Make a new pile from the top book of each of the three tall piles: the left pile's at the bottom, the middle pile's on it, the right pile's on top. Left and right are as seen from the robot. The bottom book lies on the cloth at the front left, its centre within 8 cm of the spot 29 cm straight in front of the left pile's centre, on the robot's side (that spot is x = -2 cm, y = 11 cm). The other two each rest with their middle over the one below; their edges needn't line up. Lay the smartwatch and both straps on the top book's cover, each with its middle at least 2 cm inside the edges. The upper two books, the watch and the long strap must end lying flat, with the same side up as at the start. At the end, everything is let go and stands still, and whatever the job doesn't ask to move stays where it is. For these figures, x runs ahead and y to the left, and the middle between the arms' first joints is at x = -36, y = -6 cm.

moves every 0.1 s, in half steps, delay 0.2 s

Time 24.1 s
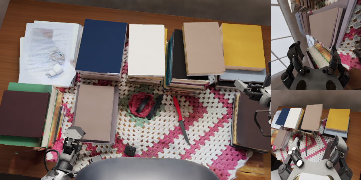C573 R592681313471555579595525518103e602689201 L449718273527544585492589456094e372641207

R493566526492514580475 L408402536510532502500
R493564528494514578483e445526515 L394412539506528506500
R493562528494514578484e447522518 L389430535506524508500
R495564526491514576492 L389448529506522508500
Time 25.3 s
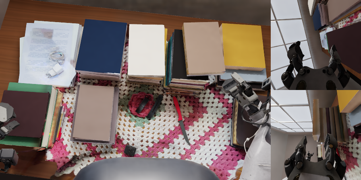C573 R587710325447505584504600497062e578699209 L409687286560534573480594473094e379588212

hold
hold
hold
hold
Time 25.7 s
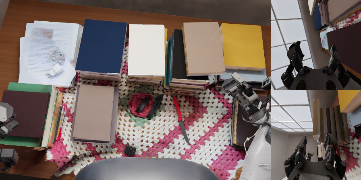C573 R587709325446504584504600497062e578699209 L409687286560533573480594474094e379588211

hold
hold
hold
R483504515
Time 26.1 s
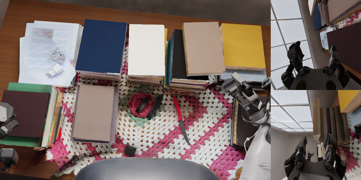C573 R587709325446504584504600497062e577699209 L409687286560533573480594474094e379589210

R463506530
R454504544500500502493
R458502552500500502493
R464500550500500500492
R468498543500500500495
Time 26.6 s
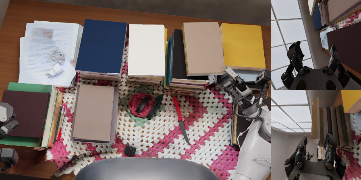C573 R582710332447504585504600497058e575698213 L409687286560533573480594474094e379589210

R481498525500500500465
R490500508500500502467
R498502502500500500479
R498502502500500500487
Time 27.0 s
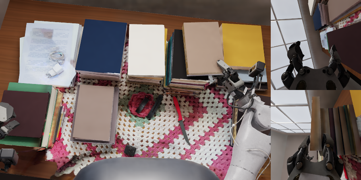C573 R577710338447504585504600497037e574697218 L409687286560533573480594474094e379589210

R498502500500500500487
R498502500500500500487
R502484494504500502490
R506466490506500506490
R507456488508500508490
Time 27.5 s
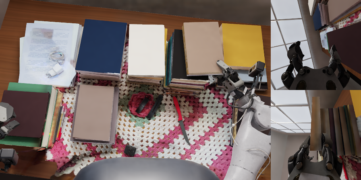C573 R577710338447504585504600498033e574698218 L409687286560533573480594474094e379589210

R510452490512500505490
R506466494508500502490
R502480498
R500486500
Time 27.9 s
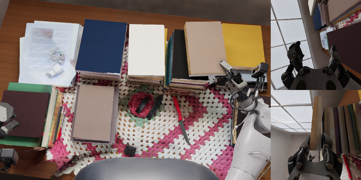C573 R578705336447499585500600501033e573698216 L409687286560533573480594474094e379589210

R500488502
R502488502
R502486502
R502488502
R502490502
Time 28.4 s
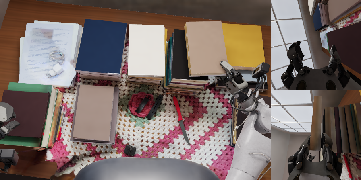C573 R578704336447499585500600501033e573698216 L409687286560533573480594474094e379589210

R500496500
R500498500
hold
hold
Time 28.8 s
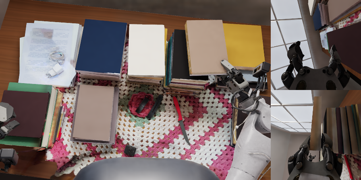C573 R578703336447498585500600503033e573698216 L409687286560533573480594474094e379589210

hold
R473496481500494500490
R446494462500488500490
R409494444500482500490
R389496435500478500490
R377496429502476502490
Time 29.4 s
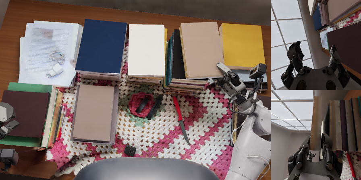C573 R574702333444497583500600503033e572699213 L409687286560533573480594474094e379589210

R377498431502476504490
R377502431504474506490
R375502430506470506490
R377510429504468508490
